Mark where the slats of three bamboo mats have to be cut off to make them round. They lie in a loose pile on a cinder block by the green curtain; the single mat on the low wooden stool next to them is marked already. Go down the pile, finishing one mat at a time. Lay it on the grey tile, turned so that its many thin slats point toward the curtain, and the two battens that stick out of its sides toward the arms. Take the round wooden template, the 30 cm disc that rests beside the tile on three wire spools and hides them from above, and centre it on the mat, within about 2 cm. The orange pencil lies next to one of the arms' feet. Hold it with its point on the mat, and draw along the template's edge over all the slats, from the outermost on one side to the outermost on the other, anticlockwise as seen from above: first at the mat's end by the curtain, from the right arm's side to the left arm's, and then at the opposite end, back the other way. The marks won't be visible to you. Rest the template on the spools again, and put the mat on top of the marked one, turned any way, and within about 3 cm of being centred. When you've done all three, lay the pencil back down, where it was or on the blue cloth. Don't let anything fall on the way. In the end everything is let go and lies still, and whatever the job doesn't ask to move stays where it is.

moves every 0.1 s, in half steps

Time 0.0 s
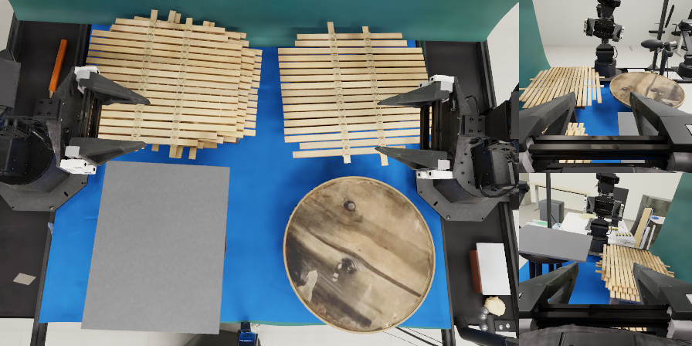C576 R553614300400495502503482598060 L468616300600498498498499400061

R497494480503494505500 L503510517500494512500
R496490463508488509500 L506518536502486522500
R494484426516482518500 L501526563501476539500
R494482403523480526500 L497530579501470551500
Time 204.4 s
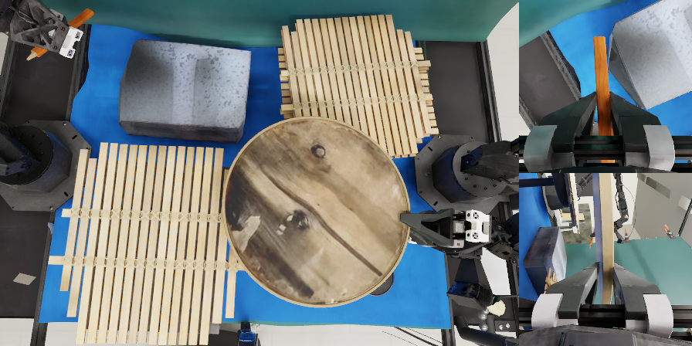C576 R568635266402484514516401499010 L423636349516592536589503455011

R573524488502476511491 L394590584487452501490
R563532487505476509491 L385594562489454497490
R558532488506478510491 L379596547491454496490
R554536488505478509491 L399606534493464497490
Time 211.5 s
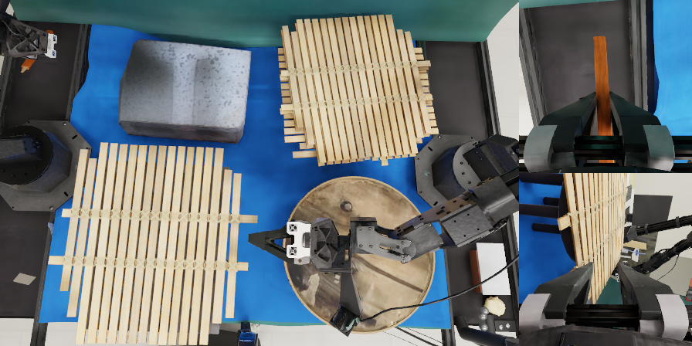C576 R507632257407535502465407502025 L388676364503594534600500490011

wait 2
R500518500500502512500
R499536503501502525500
R499570503509500537500
R502588499514498545500
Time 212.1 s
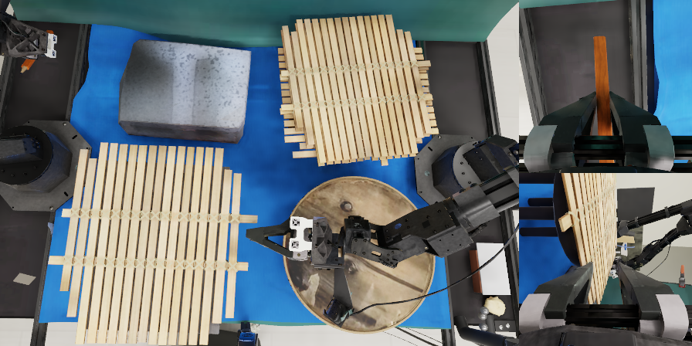C576 R505638259402519505482402506025 L388676364503594534600500490011

R497576492513494539500
R492556491512494530500
R481532493508496516500
R472516501504498507500
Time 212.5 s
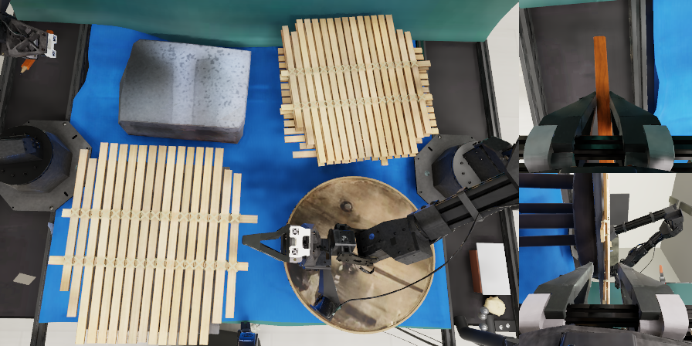C576 R503647258400502503498400501025 L388676364503594534600500490011

R466504502
R464500506
R478502502
R491502501
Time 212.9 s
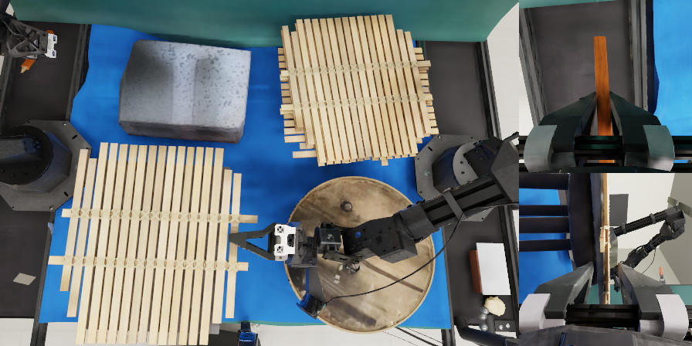C576 R497647258400502503498400501025 L388676364503594534600500490011

hold
hold
R500502500503500501475
R502500499503500501475
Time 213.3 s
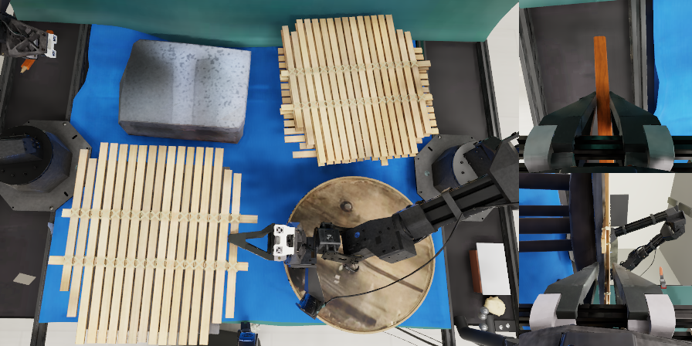C576 R497647258400502503498400501012 L388676364503594534600500490011

R500498500501500502489
R503504501502500499494
R503504501502500499494
R501502502500502500494
R503484501
R502466499501500502494
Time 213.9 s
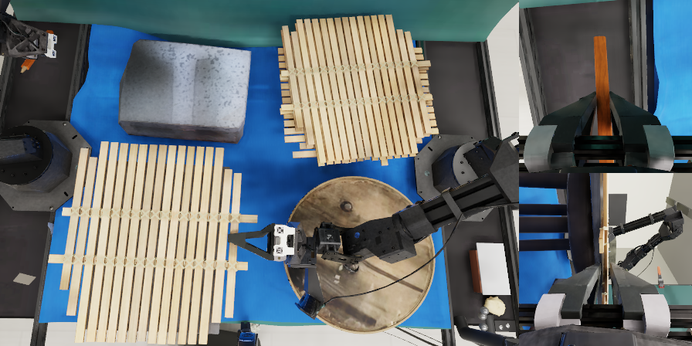C576 R497646258400501503499400500007 L388676364503594534600500490011

R502454499
R502442499499498506494
R499448498498500508494
R499456498496500509494
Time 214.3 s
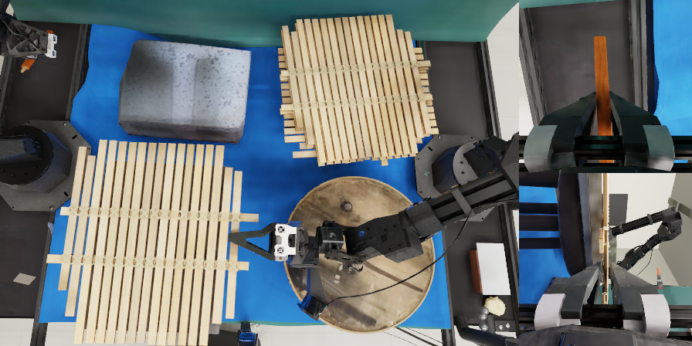C576 R497643259400503503497400499007 L388676364503594534600500490011

R499466498498500508494
R499466498498500508494
R499466498498500508494
R499466498497500507494
R499472498497500507494
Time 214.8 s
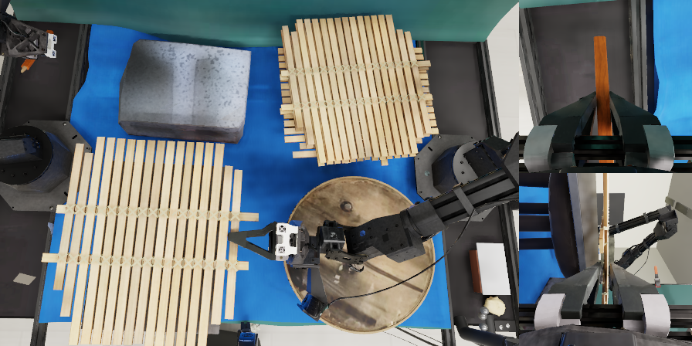C576 R497641259400500504500400500007 L388676364503594534600500490011

R499482498
R500494500
R501496497
hold
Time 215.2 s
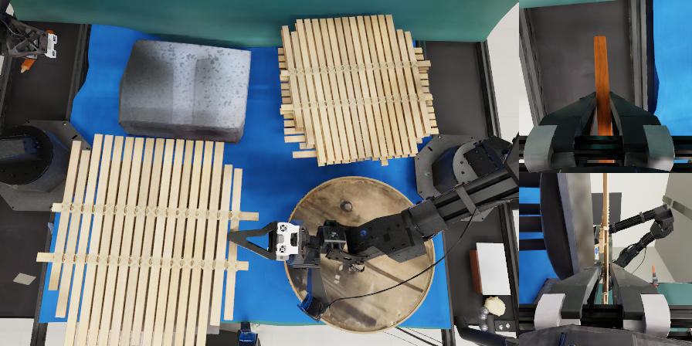C576 R497639259400499504501400501007 L388676364503594534600500490011

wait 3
R510498520
R518496541
R534498578
R543506612501502494494
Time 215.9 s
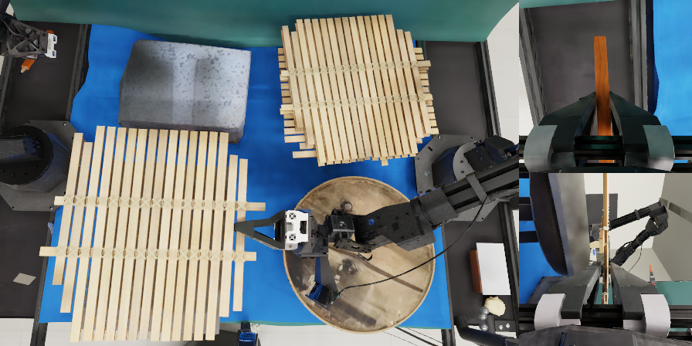C576 R501636265400497502503400501007 L388676364503594534600500490011

R553506634501502494494
R559508640501500494494
R563512640503500493494
R565514639503500493494
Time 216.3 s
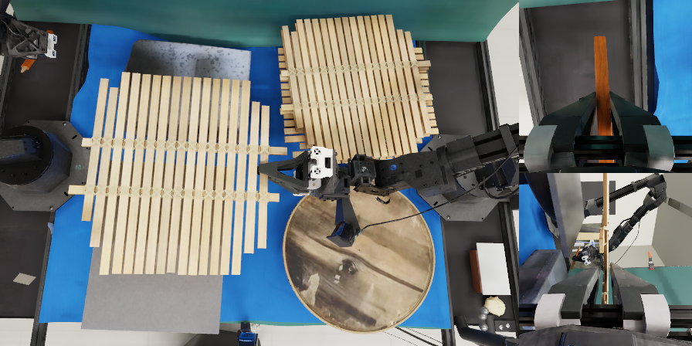C576 R511633289400497502503400502007 L388676364503594534600500490011

R570516633502500492494
R577518629503500489494
R586520621503498489494
R593522616501498490494
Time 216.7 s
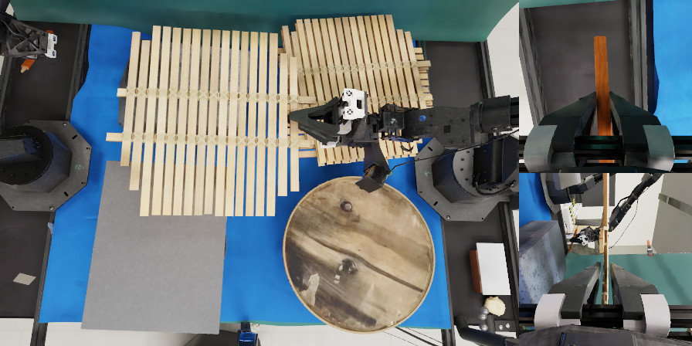C576 R524631311400498500502400501007 L388676364503594534600500490011

R604524607501498490494
R610524599501496490494
R618524587498494489494
R622524582498494489494
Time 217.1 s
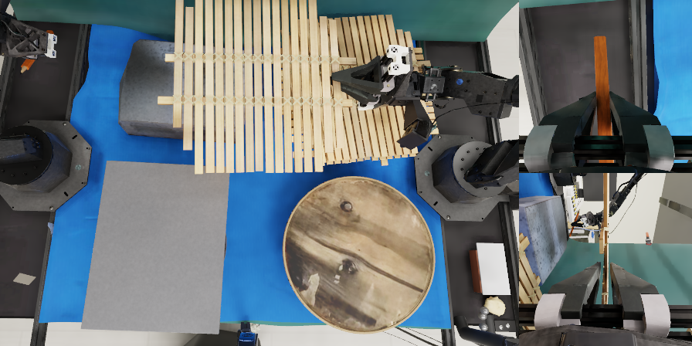C576 R540630326400499497501400498007 L388676364503594534600500490011

R626526575495494489494
R630526570492494491494
R633528559490496492494
R635526555491496494494
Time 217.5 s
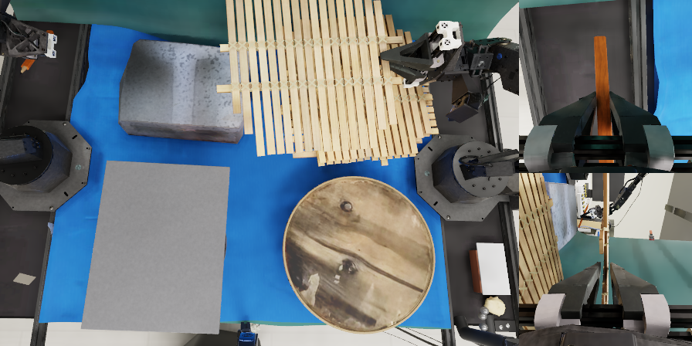C576 R566632339400505493495400495007 L388676364503594534600500490011

R633530540490496495494
R633534526490496495494
R608544515490498495494
R583552512490500495494
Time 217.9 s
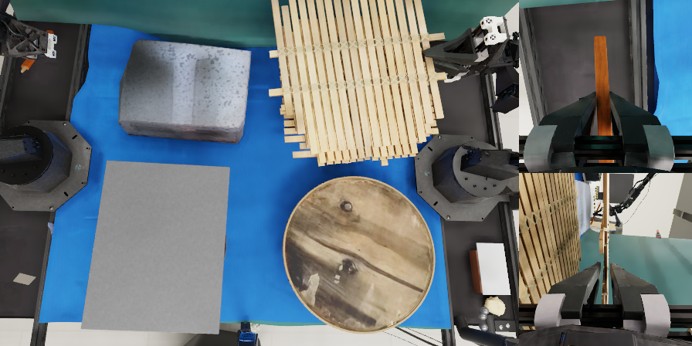C576 R588637343401511490490401495007 L388676364503594534600500490011

R552562508490500495494
R535568507491502494494
R523574507491502494530
R520576506490504492530
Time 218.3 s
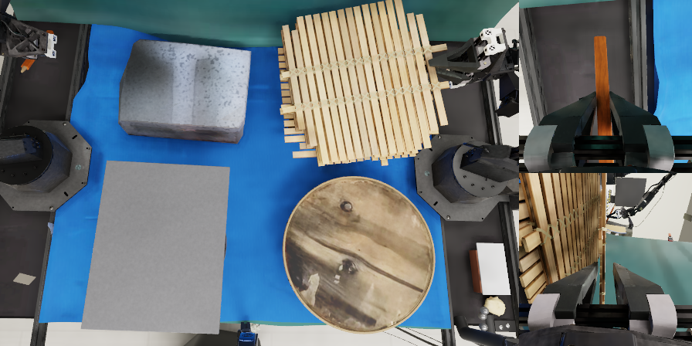C576 R594647343402517488484401495022 L388676364503594534600500490011

R509558504494506471522
R501540502497506450500
R493526500500506432500
R489522497503504425500
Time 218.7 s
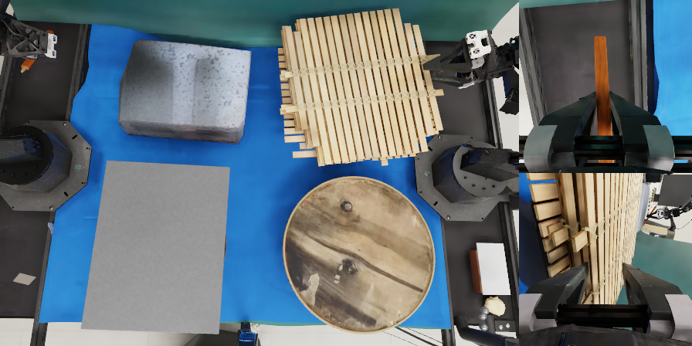C576 R594653343413548491452412494035 L388676364503594534600500490011

R490520499503502430500
R492520503504502434500
R506520506500502455500 L500520507
R519518507500500474500 L500542514
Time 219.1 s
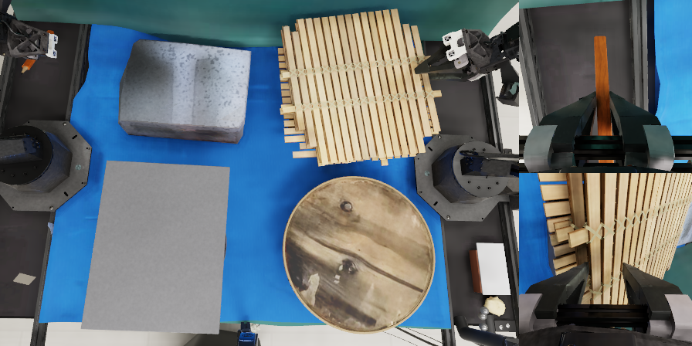C576 R594654343436576494424436490035 L388678365503594534600500491011

R531512509495504489500 L501554513
R536504508495504496500 L502554511500504500490
R531476509493504507500 L503550505500506500490
R523452507492504517500 L503546501500506500490
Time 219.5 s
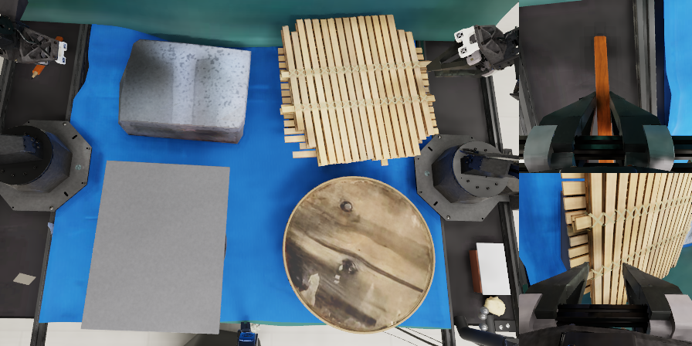C576 R599652344438579495422438489035 L388686367504594534599500489011

R515448505491502520500 L502544499499506498490
R511454507492502517500 L500542500
R504478507491502512500 L499528498
R503496508493504507500 L499516494
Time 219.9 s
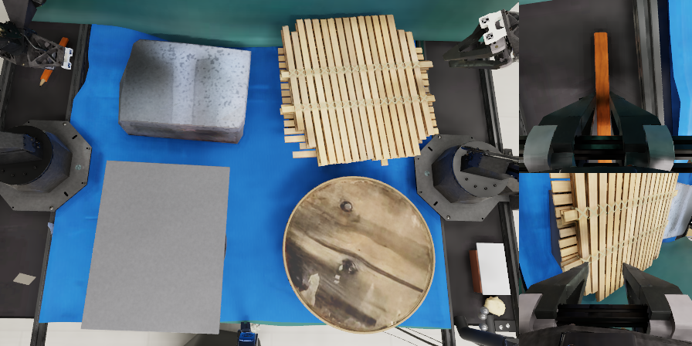C576 R601642343432573494427432490035 L388692368505594535599500485011

R500508507494504506500 L497508492
R501510509493504504500 L499506491
R501512509493504504500 L499506494
R500514507491502505500 L499506494
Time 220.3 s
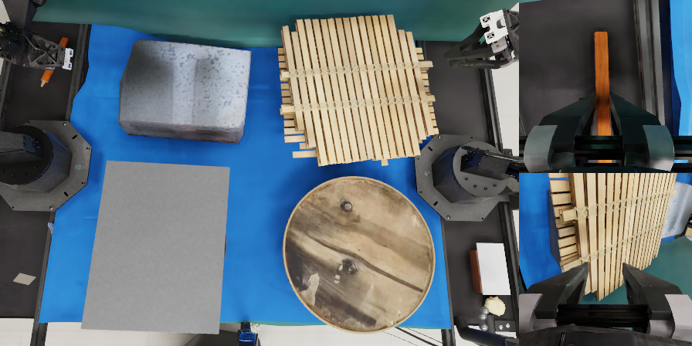C576 R601642344432573494428431491035 L388693368505594535599500486011

R500510507495502503500 L499504494
R499508503 L499502494
R498504501 L500502496
R499504498
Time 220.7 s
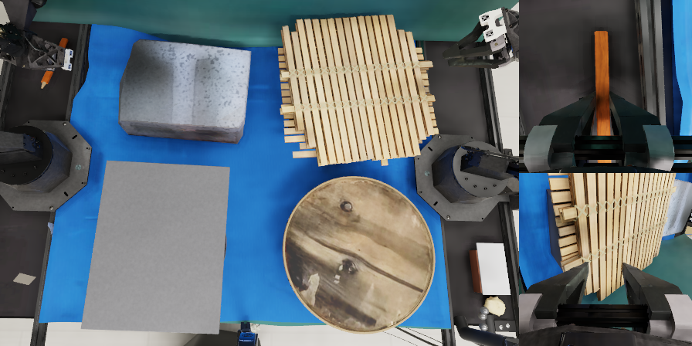C576 R601643345431572493429430493035 L388693367505594534599500486011

hold
hold
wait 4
L500498500500502500520
L500498500500502500520
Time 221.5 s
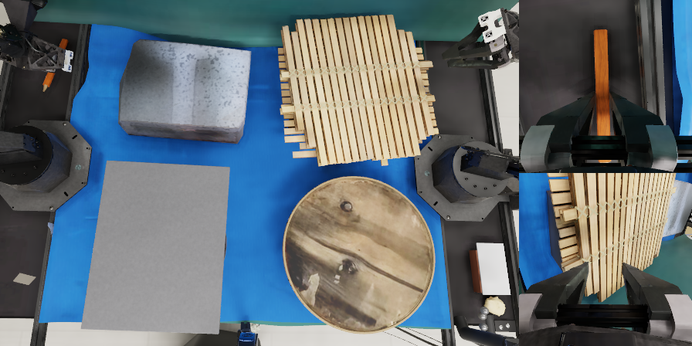C576 R601643344431572493429430493035 L388694366506594533599499485021

L500476500503502501515
L498456504
L497424499
L497400499
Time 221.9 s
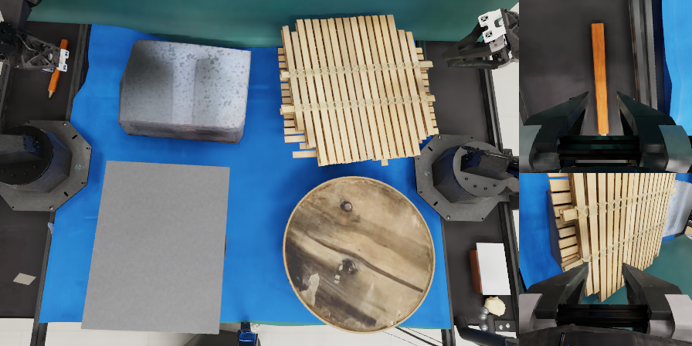C576 R601643344431572493429430493035 L389687363506595531599498485029

L497386502
L496384505506500501500
L495404508
L495424510506500501500
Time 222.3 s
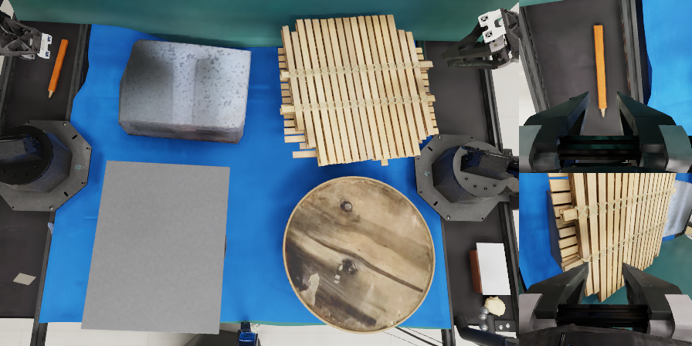C576 R601643344431572493429430493035 L389671361506595531599499484029

L496452512506500501500
L497470514506498501500
L498480515507498500500
L497480518508498502500
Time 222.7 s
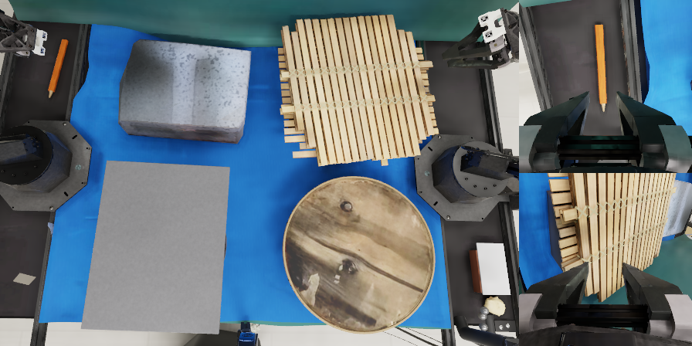C576 R601643344431572493429430493035 L388668361506595531599499485029

L497482518507500500500
L497482518507500500500
L500486514
L499492510
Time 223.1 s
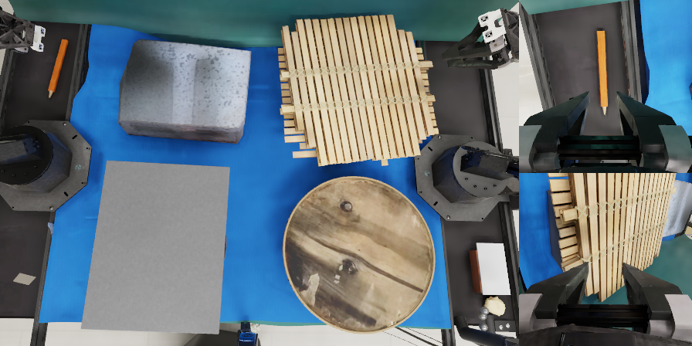C576 R601643344431572493429430493035 L388667362506594533599499485029

L499496506
L499498503
hold
hold
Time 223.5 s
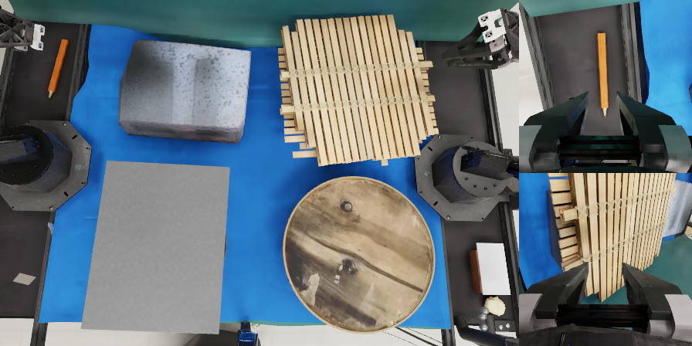C576 R601643344431572493429430493035 L388666363506594534599499485029

hold
hold
hold
hold
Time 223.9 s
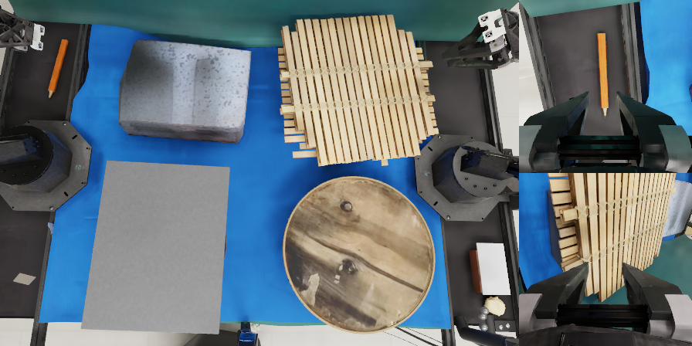C576 R601643344431572493429430493035 L388666363506594534599499485029

hold
hold
hold
hold
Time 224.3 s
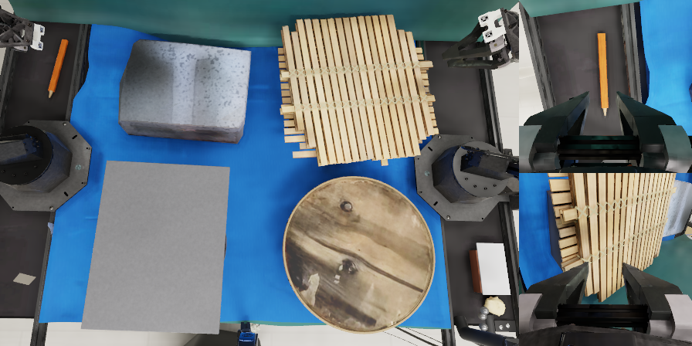C576 R601643344431572493429430493035 L388666363506594534599499485029

hold
hold
hold
hold
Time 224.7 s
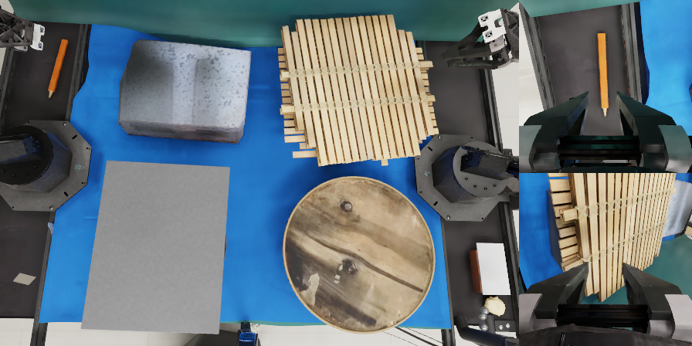C576 R601643344431572493429430493035 L388666363506594534599499485029

done
